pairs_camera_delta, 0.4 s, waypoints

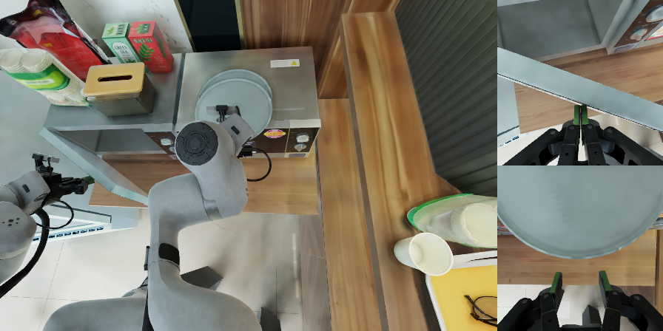R -54 -36 689, 7 -1 100, 100 -2 -7, 50. L -533 49 760, 26 -19 95, 96 17 -23, 0. Camera 956, -8 -33 -94

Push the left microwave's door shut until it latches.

R: position x=+0 y=+0 z=+0 rotation rx=+0.1 ry=+0.3 rz=-0.1 grip=+1 | L: position x=+48 y=-46 z=+6 rotation rx=+3.3 ry=+2.8 rz=+1.9
